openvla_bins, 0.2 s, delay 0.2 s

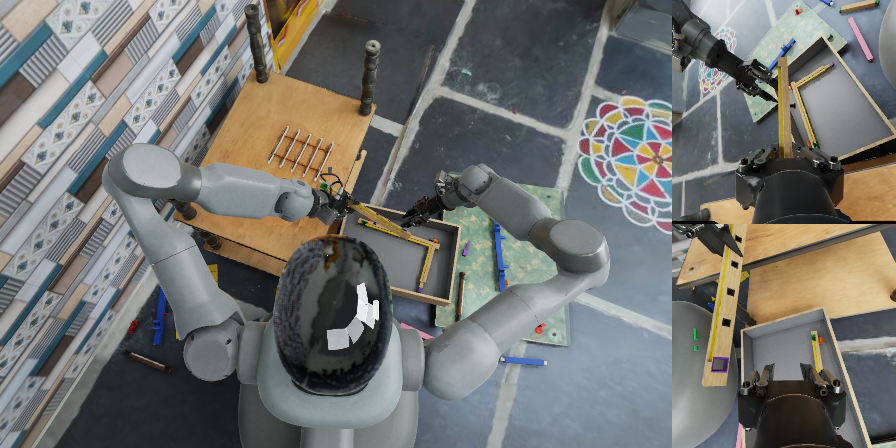R 220 -8 1306, -56 35 75, 34 -73 59, 42. L 64 -54 1211, 57 1 82, -48 81 32, 20. Camera 1533, 2 -36 -93

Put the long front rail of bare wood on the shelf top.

138 132 146 137 130 126 114 113 120 130 120 124 115 0
